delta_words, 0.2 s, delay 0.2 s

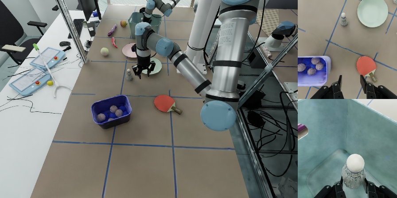R -39 912 1619, -22 92 33, 84 0 54, 51. L -22 691 663, 0 100 0, 93 0 36, 52. Camera 988, 1 82 58, 100 -1 0

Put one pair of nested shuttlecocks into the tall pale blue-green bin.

R left 1 down 6 away 1 tipaway 0 close 40 L right 0 open 1
